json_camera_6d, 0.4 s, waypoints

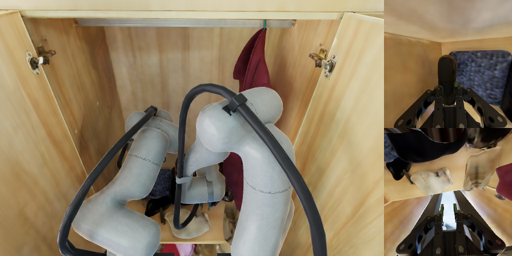R 66 385 1020, 1 79 61, 99 6 -10, 32. L -319 241 1364, -35 70 63, 94 29 20, 28. Camera 1172, 1 -81 -59
{"right": {"position": [0.066, 0.385, 1.020], "rotation": [0.111, -0.612, 0.783, 0.994, 0.058, -0.096], "gripper": 0.032}, "left": {"position": [-0.319, 0.241, 1.364], "rotation": [0.037, -0.658, 0.752, 0.937, 0.285, 0.203], "gripper": 0.028}}

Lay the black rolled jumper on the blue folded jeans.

{"right": {"position": [0.066, 0.385, 1.021], "rotation": [0.108, -0.607, 0.787, 0.994, 0.058, -0.091], "gripper": 0.032}, "left": {"position": [-0.265, 0.261, 1.351], "rotation": [0.025, -0.635, 0.772, 0.952, 0.251, 0.176], "gripper": 0.000}}
